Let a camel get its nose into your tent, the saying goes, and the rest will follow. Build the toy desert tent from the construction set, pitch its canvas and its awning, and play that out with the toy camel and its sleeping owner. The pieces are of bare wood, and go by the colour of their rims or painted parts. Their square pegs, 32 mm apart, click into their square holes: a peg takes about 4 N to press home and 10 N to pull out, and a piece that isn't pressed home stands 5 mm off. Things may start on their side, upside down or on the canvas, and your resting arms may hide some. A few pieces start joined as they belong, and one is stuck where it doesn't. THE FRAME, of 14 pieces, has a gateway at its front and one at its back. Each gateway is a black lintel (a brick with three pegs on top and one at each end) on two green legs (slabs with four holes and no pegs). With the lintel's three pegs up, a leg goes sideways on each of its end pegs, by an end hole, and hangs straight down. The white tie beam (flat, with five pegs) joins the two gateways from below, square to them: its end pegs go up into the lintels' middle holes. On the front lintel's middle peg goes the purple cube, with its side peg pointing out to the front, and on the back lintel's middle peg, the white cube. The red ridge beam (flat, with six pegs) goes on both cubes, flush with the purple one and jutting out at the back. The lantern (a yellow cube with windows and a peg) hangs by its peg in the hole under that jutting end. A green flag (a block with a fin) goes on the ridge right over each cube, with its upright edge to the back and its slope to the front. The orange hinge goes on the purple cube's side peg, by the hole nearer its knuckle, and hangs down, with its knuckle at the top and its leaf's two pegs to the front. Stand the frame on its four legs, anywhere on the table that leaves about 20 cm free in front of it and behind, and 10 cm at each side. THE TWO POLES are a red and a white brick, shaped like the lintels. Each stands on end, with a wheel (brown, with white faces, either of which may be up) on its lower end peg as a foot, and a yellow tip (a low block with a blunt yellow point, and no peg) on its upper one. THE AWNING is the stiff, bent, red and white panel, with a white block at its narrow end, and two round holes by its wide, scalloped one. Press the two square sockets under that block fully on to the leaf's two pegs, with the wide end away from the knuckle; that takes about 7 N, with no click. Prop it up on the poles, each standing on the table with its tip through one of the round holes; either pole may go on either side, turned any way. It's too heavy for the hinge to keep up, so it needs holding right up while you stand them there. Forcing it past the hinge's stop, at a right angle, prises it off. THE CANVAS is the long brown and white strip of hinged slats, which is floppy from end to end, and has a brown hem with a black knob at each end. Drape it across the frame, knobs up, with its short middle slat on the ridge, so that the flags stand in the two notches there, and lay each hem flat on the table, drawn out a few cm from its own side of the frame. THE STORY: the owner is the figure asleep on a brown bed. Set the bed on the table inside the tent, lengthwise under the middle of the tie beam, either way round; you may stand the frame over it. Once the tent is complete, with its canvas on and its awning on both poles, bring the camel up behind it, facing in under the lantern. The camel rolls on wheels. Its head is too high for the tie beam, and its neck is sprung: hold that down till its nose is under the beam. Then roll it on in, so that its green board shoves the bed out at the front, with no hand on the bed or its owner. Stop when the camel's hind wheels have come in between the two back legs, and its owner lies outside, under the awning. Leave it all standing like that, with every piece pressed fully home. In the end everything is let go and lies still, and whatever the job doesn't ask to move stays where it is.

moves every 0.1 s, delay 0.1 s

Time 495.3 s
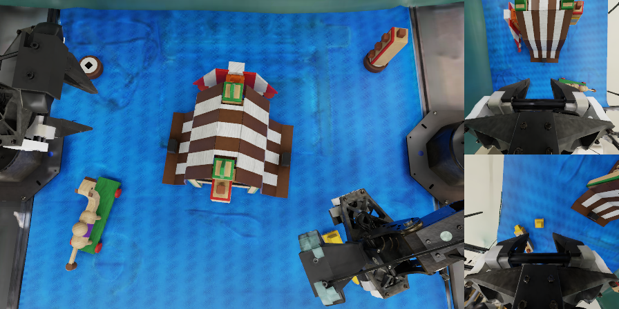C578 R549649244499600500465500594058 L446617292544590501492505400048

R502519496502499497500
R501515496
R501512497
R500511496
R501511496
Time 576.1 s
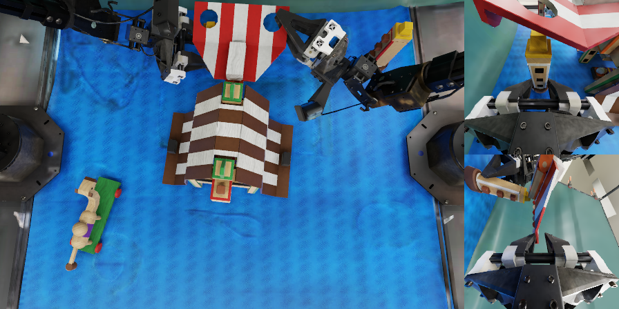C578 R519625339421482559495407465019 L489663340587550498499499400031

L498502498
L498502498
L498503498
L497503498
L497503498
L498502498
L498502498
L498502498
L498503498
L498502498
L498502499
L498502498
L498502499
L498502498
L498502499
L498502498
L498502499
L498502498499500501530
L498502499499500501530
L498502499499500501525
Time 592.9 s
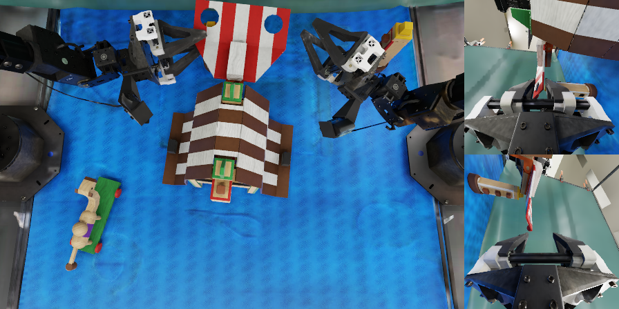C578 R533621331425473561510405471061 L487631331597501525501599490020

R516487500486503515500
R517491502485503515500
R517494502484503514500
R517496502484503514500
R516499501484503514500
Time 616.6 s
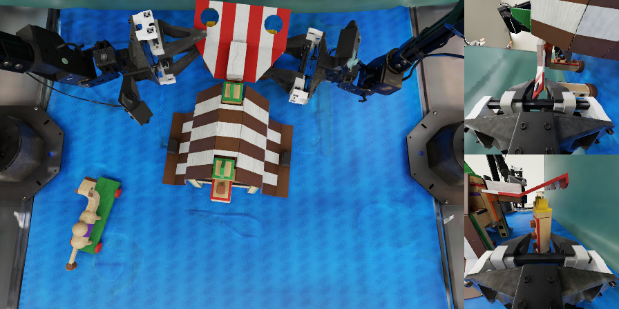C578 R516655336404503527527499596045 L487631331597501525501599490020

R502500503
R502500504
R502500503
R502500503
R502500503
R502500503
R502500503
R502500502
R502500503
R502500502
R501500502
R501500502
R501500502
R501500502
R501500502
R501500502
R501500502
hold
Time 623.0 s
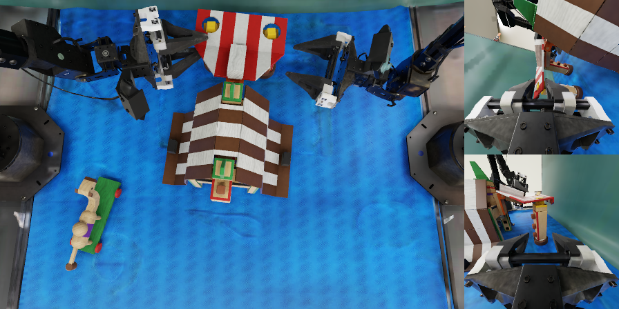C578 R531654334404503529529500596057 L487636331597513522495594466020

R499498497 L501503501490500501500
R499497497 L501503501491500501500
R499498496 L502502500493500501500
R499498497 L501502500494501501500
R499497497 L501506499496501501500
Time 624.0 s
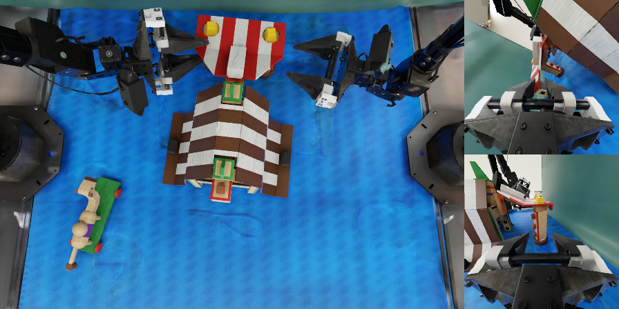C578 R531654334404503529529500596057 L487640331596518519493587451020

R499498497 L488498496
R499498497 L487499496
R499497497 L487500495
R499498497 L487500496
R499497497 L488501496
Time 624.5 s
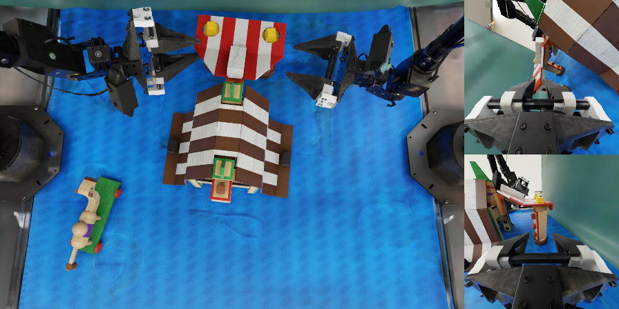C578 R531654334404503529529500596057 L482638330597517519494588452020

R499498497 L489501495
R499498497 L489502495
R499498497 L490502496
R499497497 L491502497
R499498497 L494502497
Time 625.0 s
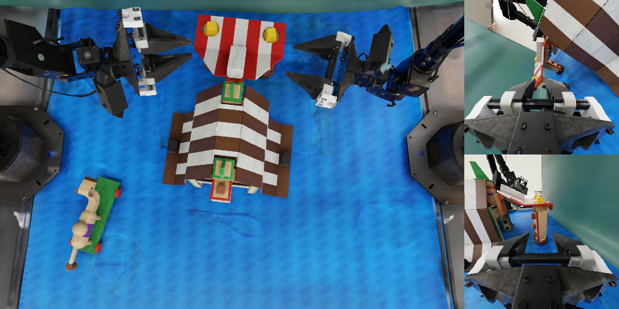C578 R531654334404503529529500596057 L479637329597517519494588453020

R499497497 L496504497
R499498497 L497505497
R499497496 L497505497
R499498496 L497504497
R499498496 L498505498
R499497497 L498504498
R499497497 L498504498
R499497497 L498504498
R499498497 L498504498
R499498497 L498504498
R499497497 L498503498
R499497497 L498504498
R499498497 L498503498
R499498497 L498503498
R499498497 L498503498
R499498497 L498503498
R499497497 L498503498
R499498497 L498503498
R509497498 L490496496500500500518
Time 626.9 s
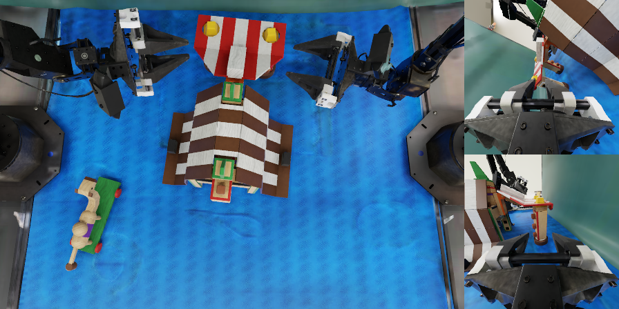C578 R531654334404503529529500596057 L478637329597517519494588452020

R520497499501499499500 L483489494501501499518
R516495507503500497500 L486477490501501496510
R506493511505501495500 L494470487500502495500
R498494509506500494500 L499471486500503495500
R494495510505501493500 L505473480496504496500
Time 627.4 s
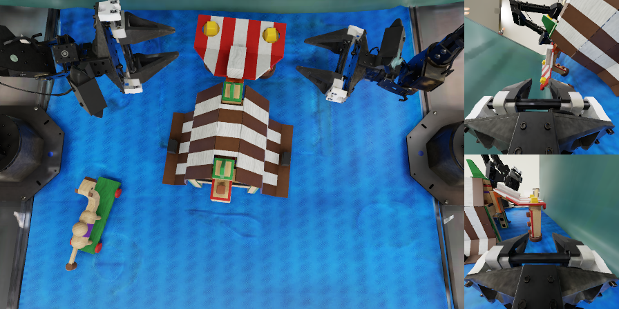C578 R536653338405508531530494595057 L474626326598510518500589453037

R492495514505502491500 L510474475493505497500
R490494517505503490500 L514472472491506497500
R489492521505504489500 L516474469488507499500
R490490523504505489500 L516478466484507501500
R490490516503503492500 L513485474488505502500
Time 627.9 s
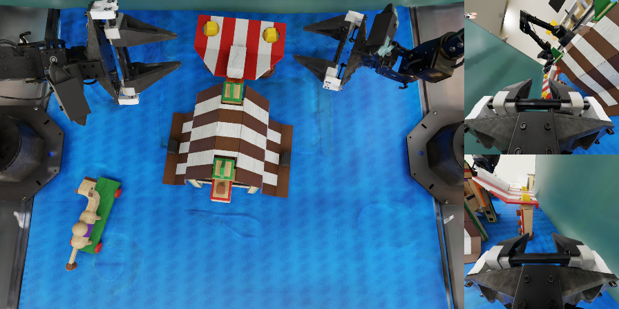C578 R535653346410522538535483592057 L478615314599509509498579438037

R492488516502504492500 L512489473488504503500
R493485519502506491500 L512492470484504505500
R495480522502508490500 L513493463481505507500
R496478521501509489500 L512494462480505508500
R499475519499509490500 L510496463481503509500
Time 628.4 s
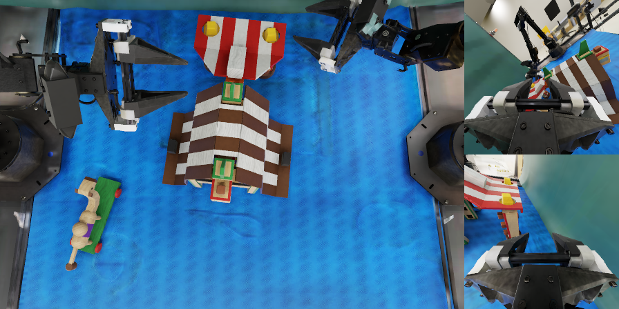C578 R536648355421537549542475587057 L482613300598519499488558419037

R501473517498509491500 L508498463482502509500
R504471514497510492500 L506499463482501510500
R505470511497510493500 L505501463482501511500
R505468507496509494500 L503501464482500512500
R507468504495509494500 L501503464483499512500
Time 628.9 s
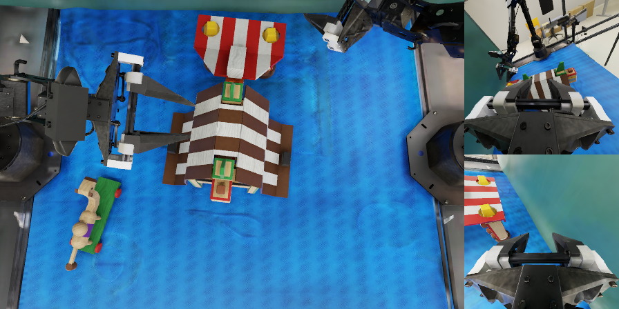C578 R541640360436551557552473581057 L484614284594533490481527406037

R509467499493509495500 L499503463485498512500
R510466495492508495500 L498505463485497513500
R510466490492507496500 L495508463485496514500
R511467486491507496500 L494510463486495515500
R513467481490506497500 L492514463488494516500
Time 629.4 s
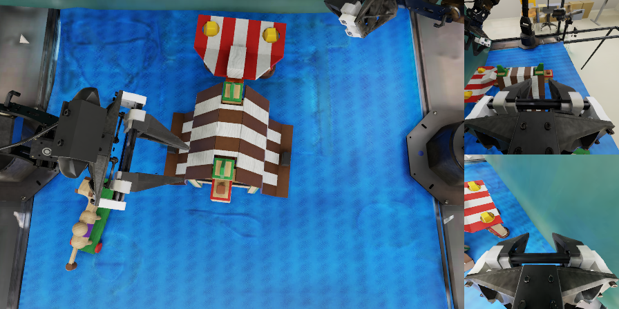C578 R550629357451565558561478576057 L481618268586549485486496401037

R514467478490505497500 L490514463489493517500
R514469475489504497500 L487513465491492516500
R514471473489503497500 L485512466493491515500
R507477480493501498500 L490507476496494510500
R507478479493501498500 L489506478498494509500
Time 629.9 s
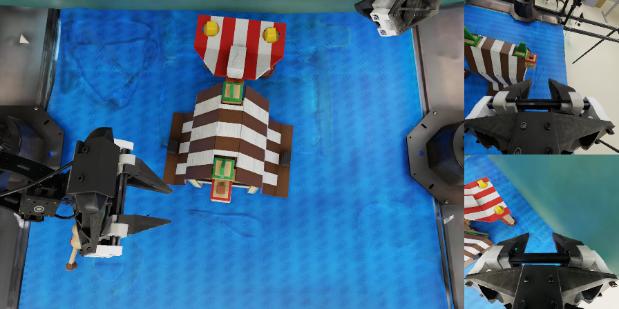C578 R558621347460577550565486574057 L474624255575564486501478403037

R509477474491501498500 L486508478497491510500
R508478477492500499500 L487508477498493509500
R509479475492500499500 L485508477499493508500
R511479472491499498500 L482508478500491508500
R510480474492499498500 L483507480501492507500
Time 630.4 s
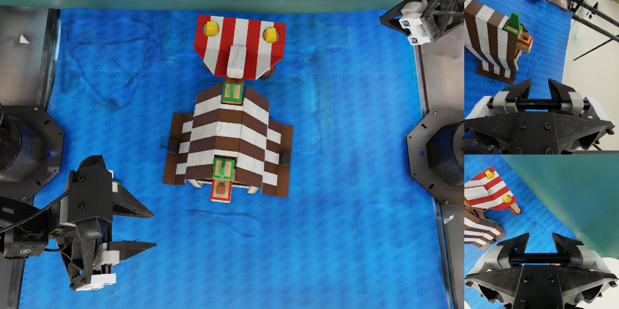C578 R566615335465586538567495574057 L466628246566575493523472407037

R509486475492498497500 L478507478502490507500
R509490475492498496500 L475509478502487508500
R504492483494499498500 L481506483503491506500
R500501490497499499500 L479506484505491504500
R498510496498499499500 L474508484506487504500
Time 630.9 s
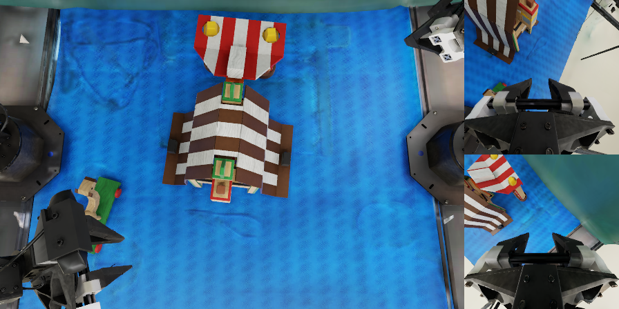C578 R572613326468590529566499575057 L456632238557582504543474413037

R497511497 L479506486506491503500
R496506499 L477505486508491501500
R495501500 L474507488509486499500
R495500500 L477505490508490499500
R495499500 L475505489510491497500
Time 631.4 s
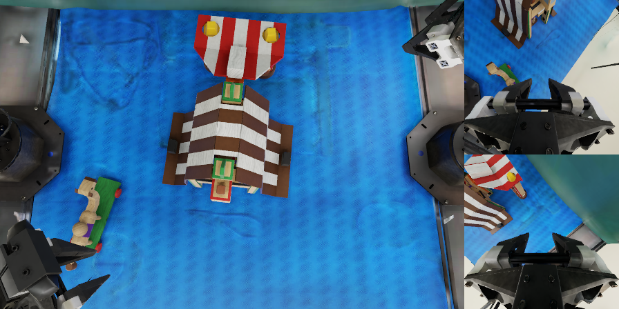C578 R572616325469591527566500575057 L444636233552583521560483422037

R495499500 L472506492512488495500
R495500500 L478505492511492495500
R495499500 L477506492513493493500
R496499501 L475509494515491491500
R497499501 L471514495518492489500
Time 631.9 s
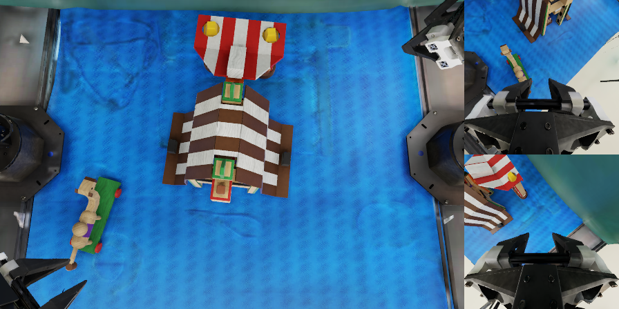C578 R572616325469591527566500576057 L433641231552574543573488432037

R497499501 L473515496519495489500
R496499501 L483510498514497492500
R496499501 L490510500512499494500
R497499501 L494511501511499495500
R497499501 L495512501511500496500
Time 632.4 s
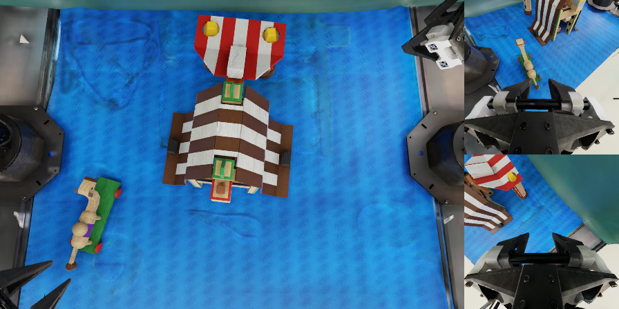C578 R572616325469591527565500576057 L426648230555559559576493436037

R497499501 L496509501510501497500
R497499501 L498506500507501497500
R497499501 L499505500505501498500
R497499501 L499505499504501498500
R497497501 L499505499503502498500
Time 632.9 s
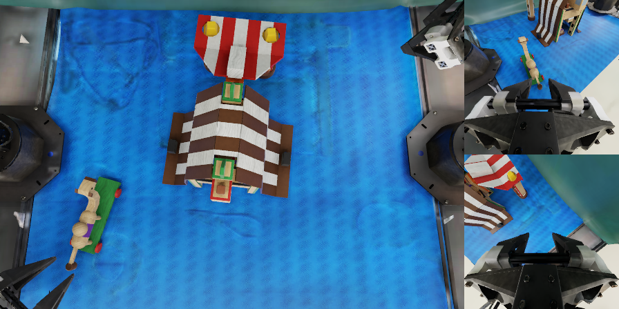C578 R572616325469591527565500576057 L424652231555554564577497436037

R497497501 L499506498503502498500
R498497500 L499505499503502499500
R498497501 L500502500503501499500
R498497501 L500500500503501499500
R498497501 L500498500503501499500
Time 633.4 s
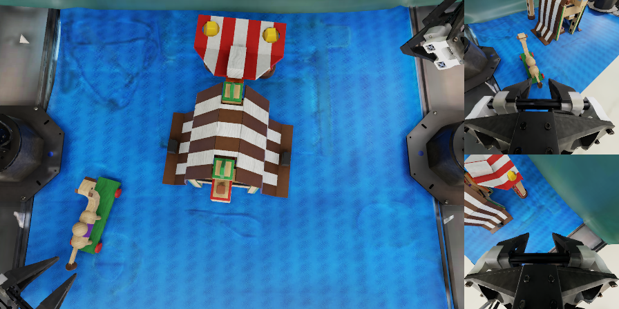C578 R572616325469591527565500576057 L424655231556553564577497436037

R498497501 L500498500
R498497501 L500497500
R498497501 L500497500
R498497501 L500497500
R498497501 L500497499
R498497501 L500498499
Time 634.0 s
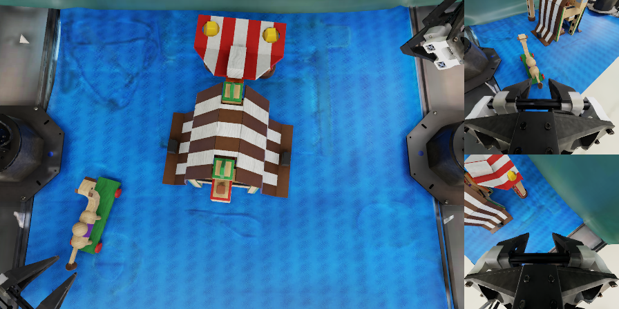C578 R572616325469591527565500576057 L424655231556551565577497436037

R498497501
R498497501
R498497501
R499498500
hold
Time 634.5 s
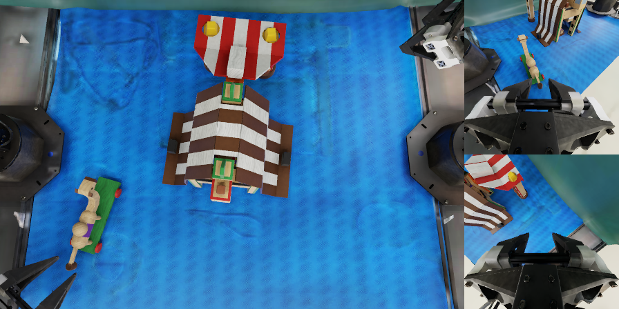C578 R571616325469591527565500576057 L424655231557551565576497436037

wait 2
L500508500
L500513500500501500500
L500512499
L500512501
L500511502
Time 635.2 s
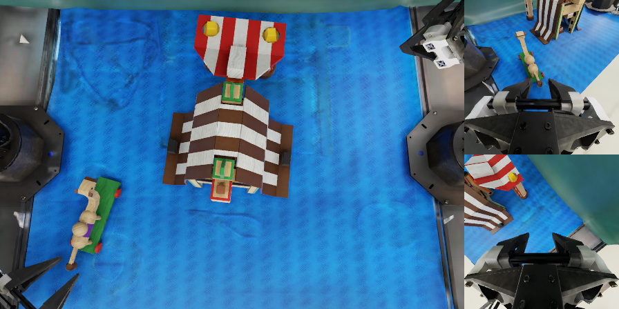C578 R571616325469591527565500576057 L424658230557551564576498434037

L500512503
L501510503
L501510504
L501510505
L501510505
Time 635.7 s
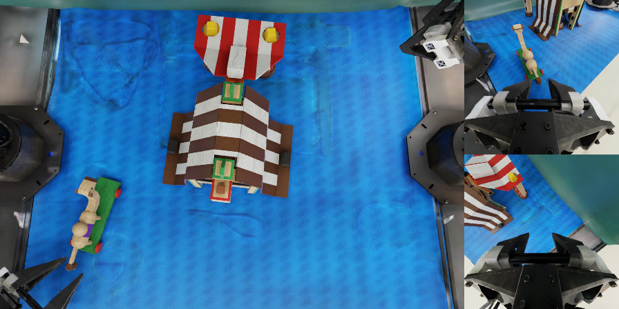C578 R571615325469591527565500576057 L424662230558551564575498434037

L500507506
L500504506
L500502505
L500502505
L500501505
L500501505
L500501505
L500501505
L500501505
L501501504
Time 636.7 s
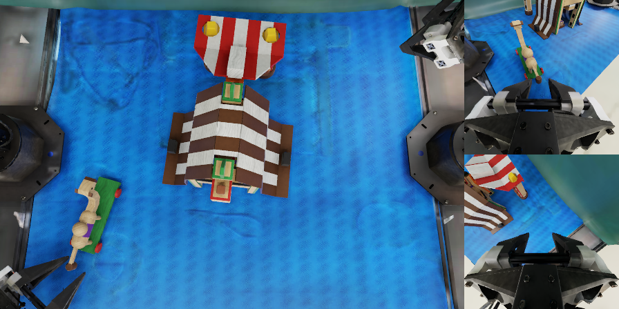C578 R571615325469591527565500576057 L424664231558551564575498434037

L500501503
hold
hold
hold
L500500501500500500463
L500500501500500500463
